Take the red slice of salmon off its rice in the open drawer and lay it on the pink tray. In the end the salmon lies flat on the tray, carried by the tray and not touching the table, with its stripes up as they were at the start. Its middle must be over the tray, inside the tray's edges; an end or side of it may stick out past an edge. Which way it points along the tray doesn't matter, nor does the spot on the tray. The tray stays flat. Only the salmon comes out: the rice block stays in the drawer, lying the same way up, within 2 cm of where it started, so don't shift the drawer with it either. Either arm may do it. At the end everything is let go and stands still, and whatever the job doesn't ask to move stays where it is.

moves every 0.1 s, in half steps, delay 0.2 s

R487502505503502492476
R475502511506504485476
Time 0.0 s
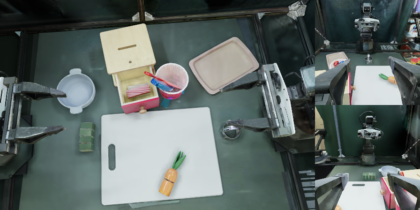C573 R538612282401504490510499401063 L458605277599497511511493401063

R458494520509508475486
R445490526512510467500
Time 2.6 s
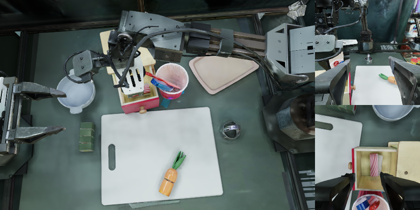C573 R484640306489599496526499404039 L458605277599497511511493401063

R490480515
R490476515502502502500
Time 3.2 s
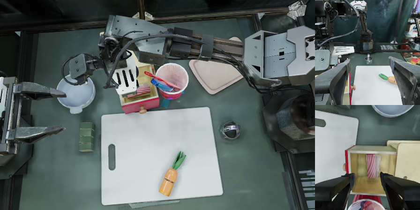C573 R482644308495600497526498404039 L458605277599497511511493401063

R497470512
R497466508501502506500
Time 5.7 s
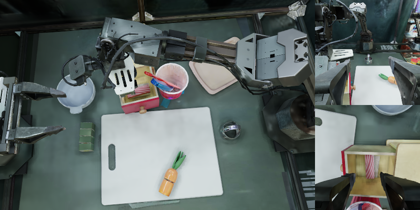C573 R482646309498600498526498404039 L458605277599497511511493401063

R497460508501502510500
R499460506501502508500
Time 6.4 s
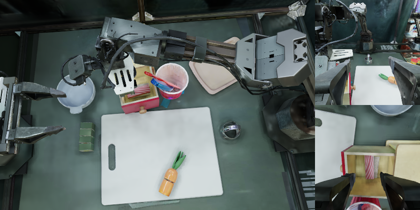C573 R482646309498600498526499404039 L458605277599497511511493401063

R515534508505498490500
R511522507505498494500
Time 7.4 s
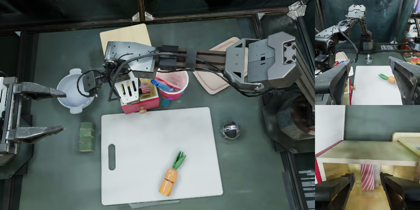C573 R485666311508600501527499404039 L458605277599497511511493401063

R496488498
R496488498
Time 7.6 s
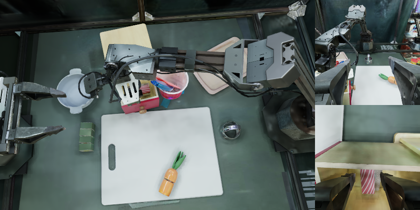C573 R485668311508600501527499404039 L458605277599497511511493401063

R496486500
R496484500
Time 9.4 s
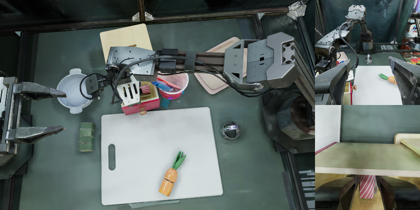C573 R486670311507600502527500404025 L458605277599497511511493401063

R492448497499500506491
R490422499499500506490
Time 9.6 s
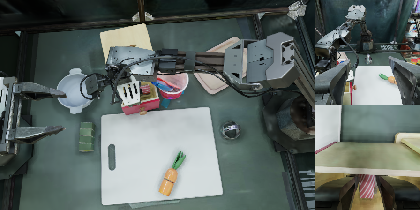C573 R486670311508600502527499404025 L458605277599497511511493401063

R488402499501500508490
R484378500499500512490
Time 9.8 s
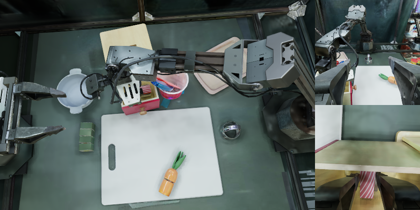C573 R486668311509600501527499404025 L458605277599497511511493401063

R478362502498500516490
R471360509495500528490
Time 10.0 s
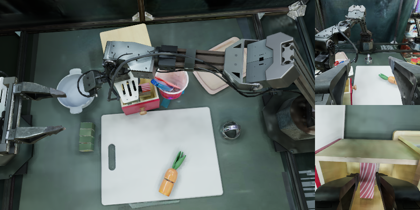C573 R486663311510600501526499404025 L458605277599497511511493401063

R466372519494500536490
R469392527494502538490
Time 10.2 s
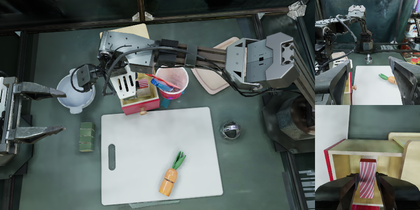C573 R484655310507600500527498404025 L458605277599497511511493401063

R475398532494502540490
R484416522497502530490
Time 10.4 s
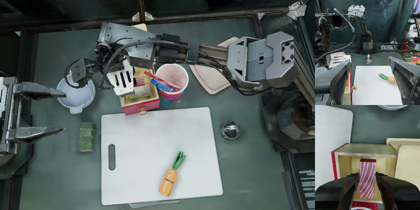C573 R481650311501600498527497404025 L458605277599497511511493401063

R493432511500502520490
R500442502501500512490
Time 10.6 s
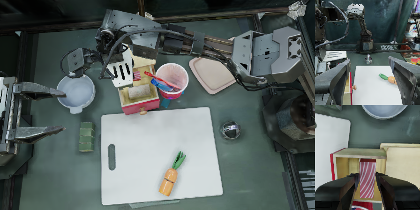C573 R479647314493600496527498404025 L458605277599497511511493401063

R502444500501500512490
R500442500501500512490
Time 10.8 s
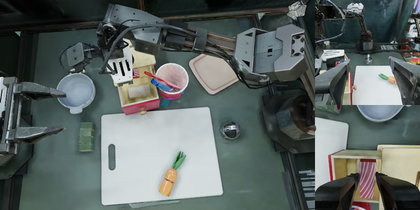C573 R478646315491599495526498404025 L458605277599497511511493401063

R500442500501500512490
R500442500501500512490
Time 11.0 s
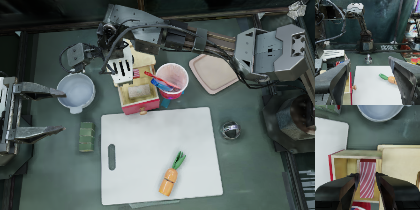C573 R478646314491599495526498404025 L458605277599497511511493401063

R502444500501500510490
R500442502503500512490
R500442502503500512490
R500442502503500512490
R502442500501500510490
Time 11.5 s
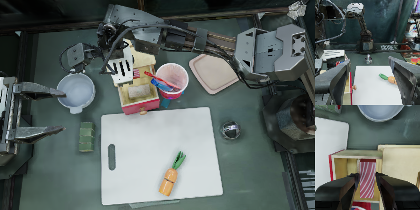C573 R478646314491599495526498404025 L458605277599497511511493401063

R502442500501500512490
R500442502503500512490
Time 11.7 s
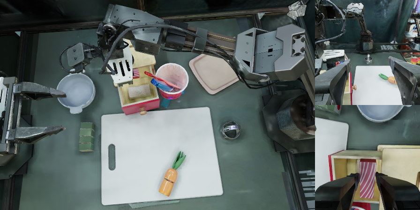C573 R478646314491599495526498404025 L458605277599497511511493401063

R500442502503500512490
R500440502501500512490
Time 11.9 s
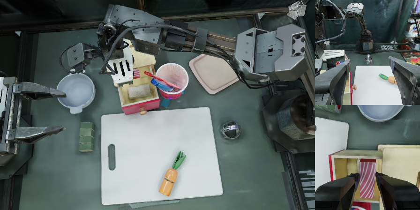C573 R479646314491599495526498404025 L458605277599497511511493401063

R502442500501500510490
R500442502501500512490
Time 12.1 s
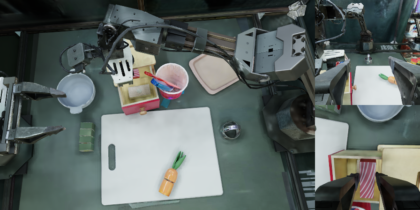C573 R478646314491599495526498404025 L458605277599497511511493401063

R500442502503500512490
R500442502503500512490
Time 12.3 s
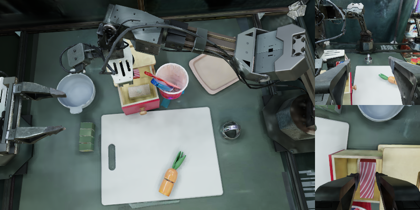C573 R479646314491599495526497404025 L458605277599497511511493401063

R500442502503500512490
R500440502503500512490
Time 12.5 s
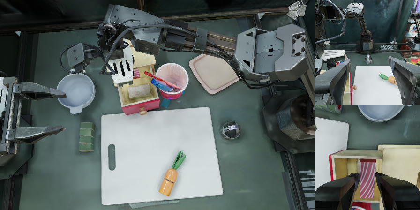C573 R479646314491599495526498404025 L458605277599497511511493401063

R500442502501500512490
R500440500501500512490
R500440502503500512490
R502442502503500512490
R500442502501500512490
R507436527501502510490
R515432552501502508490
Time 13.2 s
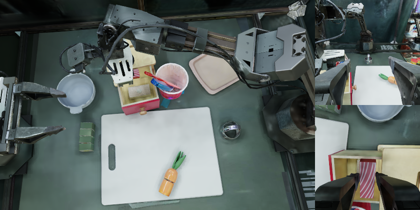C573 R478646314490599495526498404025 L458605277599497511511493401063

R526432573503506506490
R537440584503508506490
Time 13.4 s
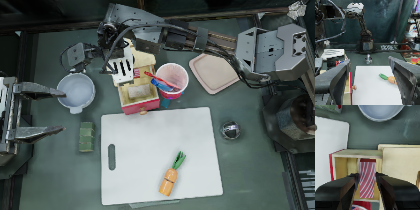C573 R479645315491599495527498404025 L458605277599497511511493401063

R542444583504508504490
R553442570504508504490
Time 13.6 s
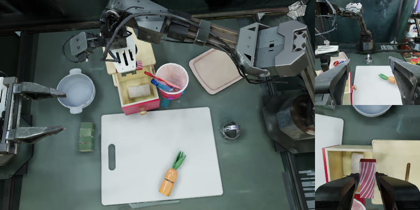C573 R481643322492600495526497403025 L458605277599497511511493401063

R564442561503508506490
R566444557505506507490
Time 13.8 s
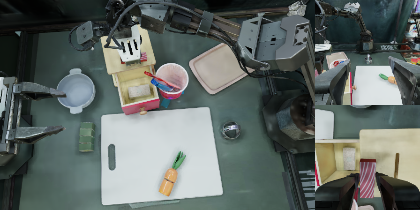C573 R485644328494600495523497403025 L458605277599497511511493401063

R571452550505506507490
R578460542504506504490
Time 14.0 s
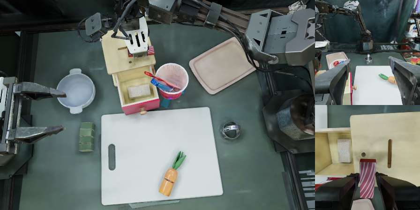C573 R490643333495600496521497402025 L458605277599497511511493401063

R579462536504506504490
R581468531506506505490
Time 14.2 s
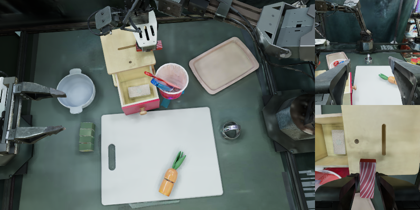C573 R496643337496600496520497402025 L458605277599497511511493401063

R582472525506506505490
R580476522506506505490
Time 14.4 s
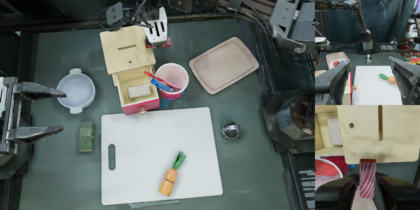C573 R503644340498600496518496402025 L458605277599497511511493401063

R581480519506508505490
R581486515506508505490
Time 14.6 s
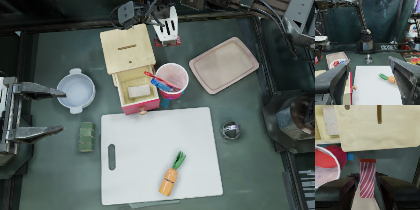C573 R510645342499600496517497401025 L458605277599497511511493401063

R581488513506506505490
R582494509504506502490
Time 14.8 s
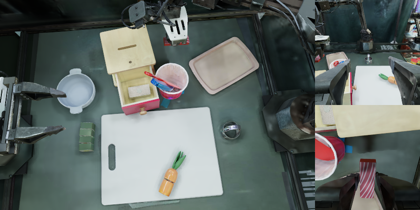C573 R517646343500600497515497401025 L458605277599497511511493401063

R580498506504506502490
R578502504504506502490
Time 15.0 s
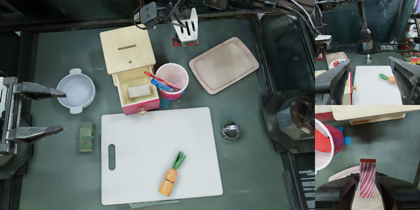C573 R524648344501600497513497401025 L458605277599497511511493401063

R576504504506506503490
R576508500506506503490
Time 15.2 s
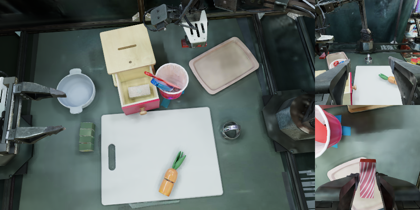C573 R531650344502600497512497401025 L458605277599497511511493401063

R574512500506506503490
R572518500506506503490
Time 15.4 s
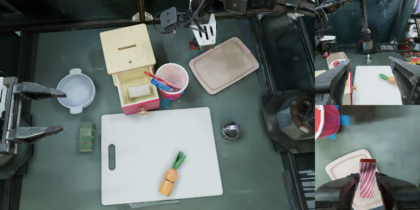C573 R537653344503600497510497401025 L458605277599497511511493401063

R571524497506508501490
R569526495504506500490
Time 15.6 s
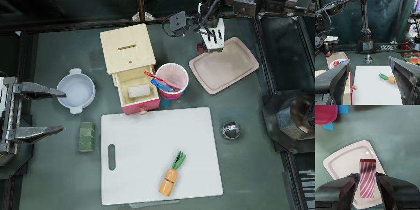C573 R544656344504600498508498400025 L458605277599497511511493401063

R563534495504506500490
R553536497504506500490
